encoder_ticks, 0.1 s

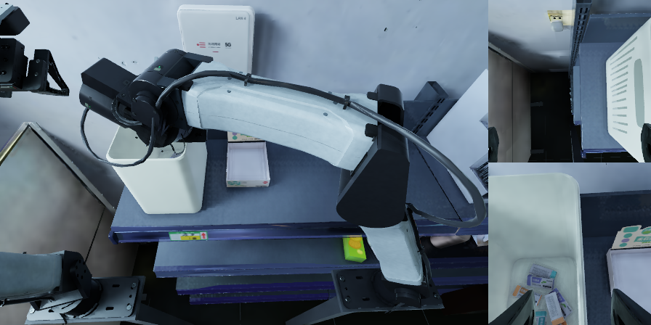R joints 69 125 126 -68 45 61, 287 104 223, 75 0 -66, -2 -100 -3, 52. L joints 13 77 98 -84 7 11, 277 352 312, 48 -2 -88, -1 -100 2, 98. Camera -83 2 564, 61 -3 -79, -3 -100 1
2830,3470,3482,1271,2557,2746,52,2191,2924,3169,1097,2127,2174,98

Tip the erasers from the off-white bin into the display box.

2806,3473,3448,1294,2511,2721,29,2191,2924,3169,1097,2127,2174,98
